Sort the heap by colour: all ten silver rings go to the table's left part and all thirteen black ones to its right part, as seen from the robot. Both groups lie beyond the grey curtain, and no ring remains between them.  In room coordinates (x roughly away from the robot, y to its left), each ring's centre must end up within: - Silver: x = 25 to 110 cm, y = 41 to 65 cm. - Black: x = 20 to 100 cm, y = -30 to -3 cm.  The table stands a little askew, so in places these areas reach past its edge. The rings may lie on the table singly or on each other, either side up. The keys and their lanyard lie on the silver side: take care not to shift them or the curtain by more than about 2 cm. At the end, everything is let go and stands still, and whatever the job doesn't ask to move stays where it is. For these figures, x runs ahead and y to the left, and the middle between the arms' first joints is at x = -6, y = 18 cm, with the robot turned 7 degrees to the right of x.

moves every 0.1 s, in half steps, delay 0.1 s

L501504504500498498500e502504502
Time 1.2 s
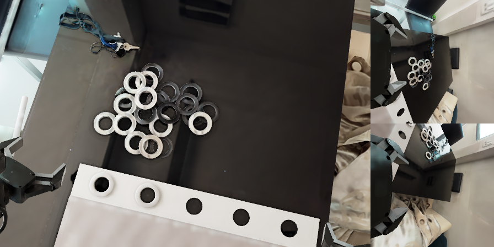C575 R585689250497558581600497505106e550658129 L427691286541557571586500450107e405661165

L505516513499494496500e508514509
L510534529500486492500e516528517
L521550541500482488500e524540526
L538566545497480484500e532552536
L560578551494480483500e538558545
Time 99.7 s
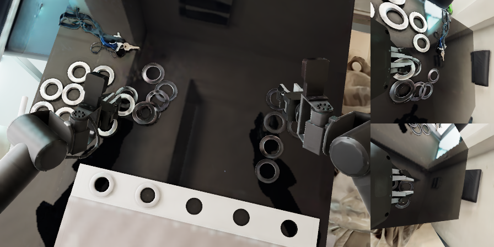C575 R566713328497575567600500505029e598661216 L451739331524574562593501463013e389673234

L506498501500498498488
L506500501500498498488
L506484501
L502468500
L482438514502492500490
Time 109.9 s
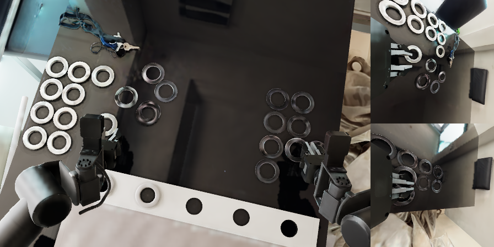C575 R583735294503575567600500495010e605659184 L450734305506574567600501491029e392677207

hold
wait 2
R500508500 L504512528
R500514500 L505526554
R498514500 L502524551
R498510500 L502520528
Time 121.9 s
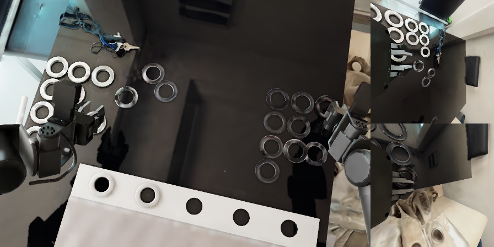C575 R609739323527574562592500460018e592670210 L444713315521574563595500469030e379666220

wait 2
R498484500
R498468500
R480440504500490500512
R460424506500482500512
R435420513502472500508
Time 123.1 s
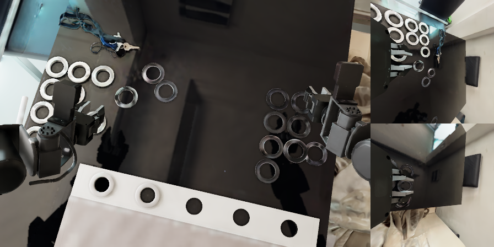C575 R584714327505574567600500493029e598664211 L444713315521574563595500469030e379666220

hold
hold
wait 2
R480512504e491508506
R422542516497492505500e466524525
R341574529496480509500e431540551
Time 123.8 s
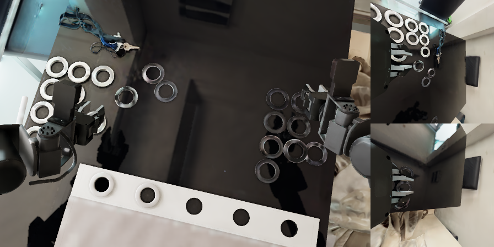C575 R580716328504575566600500495029e596664214 L444713315521574563595500469030e379666220

R270588535495470507500e402546571
R226578528497464505500e382540580
R209552517500458502500e371526580
R232528507505458497500e377512568
R285508498507464494500e398502552
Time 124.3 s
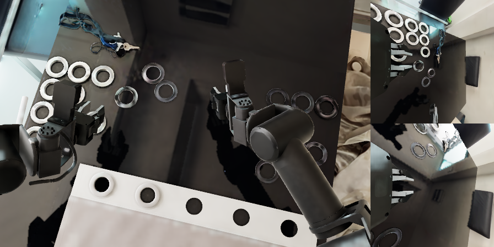C575 R518733334482576563597503524029e572673230 L444713315521574563595500469030e379666220

R366500495505478497500e437498529
R449498498504492497500e476498511
R494500501
hold
hold
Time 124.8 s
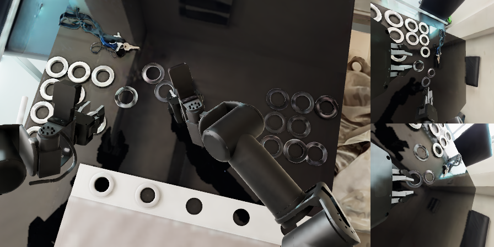C575 R495734334475574562593500537029e558673237 L444713315521574563595500469030e379666220

hold
R491514526
R480528551
R480520541
R492516522
R497522513e489486517
R497514507500500500470e497488513
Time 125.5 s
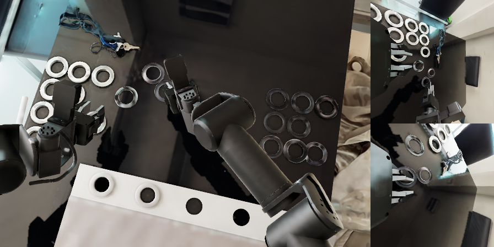C575 R492739341476574562593500537029e551670242 L444713315521574563595500469030e379666220

R501502504500500500470
R500504498500500500483
R500504498500500500491
R499504496500500500491
R499504496498500500491
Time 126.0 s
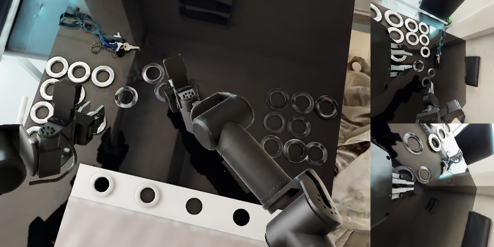C575 R492740342476574563593499537010e551668243 L444713315521574563595500469030e379666220

R499488496
R500472498
R524440507502510502491
R546416513502518502491
R570416514502526502491e555492497
R585424515502532502491e552492493
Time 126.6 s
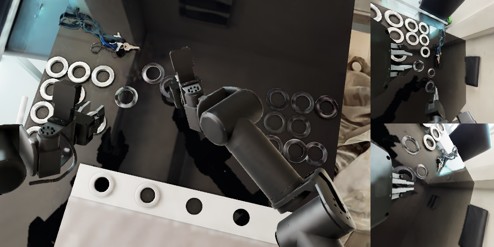C575 R498729342482575563596500528010e557668243 L444713315521574563595500469030e379666220

R598428519504528499491
R593426517502522502491
R555456511502512502491
R518482507
R498494500
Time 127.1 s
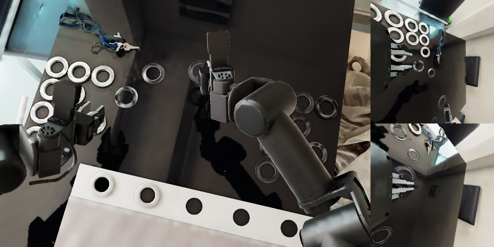C575 R517715345494574567600500509010e567666241 L444713315521574563595500469030e379666220

R500496502
R500496502
R500496502
R500496502
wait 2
R518508498498502502491e507504493
R567534486498510509491e525520464
R634568466495518513491e550538426
R695596437495526513491e567544390
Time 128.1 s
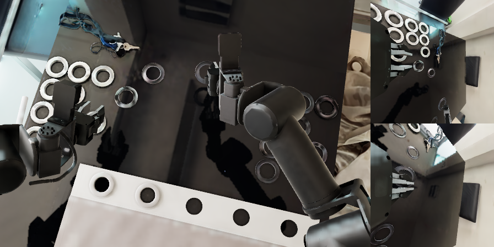C575 R526718344493574567600505506010e571669235 L444713315521574563595500469030e379666220

R741598409496530509491e578538363
R762586383496526501491e580520353
R755558372498522492491e574500356
R722528377499514486491e562484373
R667508398499508486491e545478403
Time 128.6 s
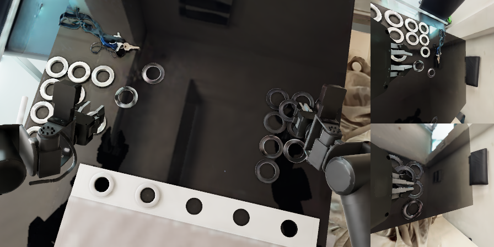C575 R587736319506574567599506485010e589674204 L444713315521574563595500469030e379666220

R599498437498504490491e527482441
R535500472e510492478
R505502493
R498502498
hold
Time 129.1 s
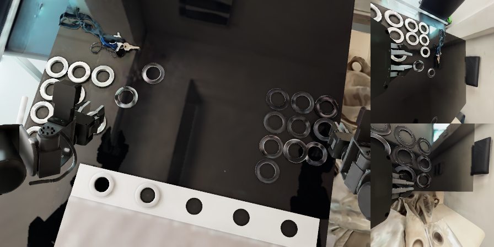C575 R605736308512574566599500483010e595671192 L444713315521574563595500469030e380666221

hold
L498514509500496500500e508510500
L498546531502488500500e530532506
L510582549500482498500e560556512
L532600548497484496500e578566523
L550588543497490496500e577556527
L548560525e555536521
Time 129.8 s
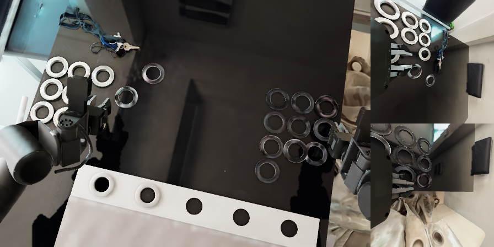C575 R605736308512574566599500483010e595671192 L445729325513574566598501479030e389675223

L529524510e527516511
L511506502
L506502499
L506502499
L506502499
L506502499
L504502499
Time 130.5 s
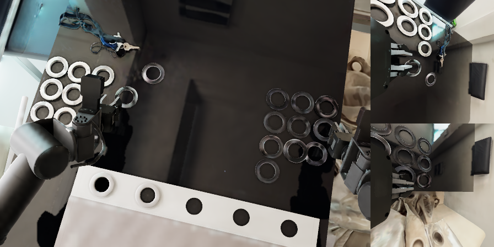C575 R605736308512574566599500483010e595671192 L450734328513574566598500480030e395679226

hold
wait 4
R500508500 L505514525500500500494
R500514498 L511528553500500500494
R498512498 L510522547
R498510500 L506518527
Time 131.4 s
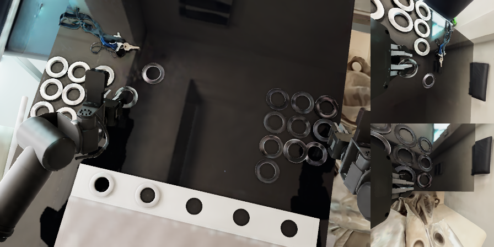C575 R605738308512575566599500483010e594671192 L451737334513574565598500480025e398680230

R498512500 L503522514
R498508500502500500514 L501514506500498500476
R498502500502500500509 L500504502500500500476
R500502498500500500506 L498502500500500502487
L498502498500500502491
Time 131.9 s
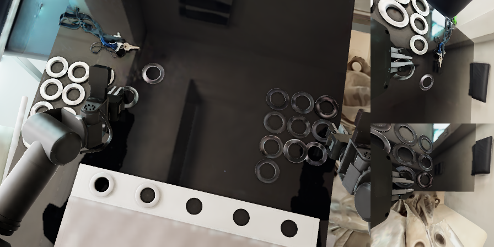C575 R605739308512574566598500483018e594672192 L452740337514574566598499480010e401681233

L498502498500500500491
L498502498500500500491
R498486500 L498496498
R498470500 L498490498
R497448486506494499540 L498488498
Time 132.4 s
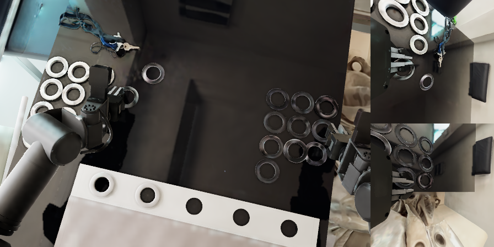C575 R604738308511574566599500483018e594671191 L452740336514574566598500480010e401681233

R494438471510490498540 L496486501
R493448465510490498540 L494490501
R487456458512488498540 L495490503
R485460446514486497530 L494488501
R483464438513484495516 L495486503
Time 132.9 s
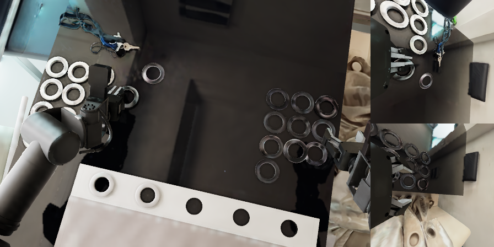C575 R601724301506567574600500492079e599665179 L453738336514574566598499480010e400680233

R489478455507490496500 L495490503
R482468442510488498500 L515460493500508502491
R474442424516482497500 L535428483500518502491
R472442404507488496500 L559414478504528499491
R471444402 L573422469504532501491
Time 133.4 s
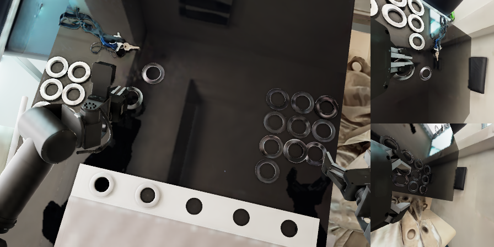C575 R596712285498558582600497505090e601653159 L458729333519575563596499472010e399679234

R470440406 L584428462502536502491
R472440406 L584428462502536500491
R484466442 L545454482504520499491
R498492480 L512482500504506499491
L496498501
